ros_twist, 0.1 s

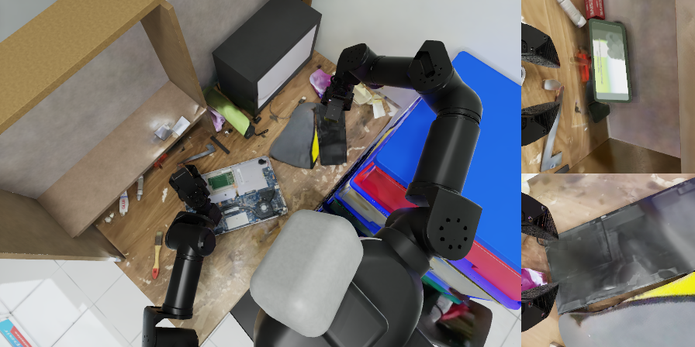R 404 -562 32, 3 -17 -99, 87 49 -6, 55. L 570 45 73, 84 -6 -54, -8 -100 -1, 44. Camera 152 40 1092, 22 -19 -96, -66 -75 0

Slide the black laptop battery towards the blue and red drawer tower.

right_twist: {linear: {x: 0.037, y: -0.016, z: 0.002}, angular: {x: 0.00, y: -0.09, z: 0.21}}
right_gripper: {position: 0.061}
left_twist: {linear: {x: 0.000, y: 0.000, z: 0.000}, angular: {x: 0.00, y: 0.00, z: 0.00}}
left_gripper: {position: 0.044}
